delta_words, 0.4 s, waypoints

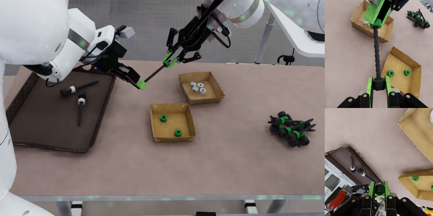R 66 574 851, -61 77 -19, 71 42 -56, 21. L -24 613 772, 74 67 5, 48 -47 -75, 26. Camera 709, 5 67 74, 100 -8 0

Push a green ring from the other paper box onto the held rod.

R left 40 down 18 near 36 tipaway 0 close 21 L right 0 tipaway 0 close 25
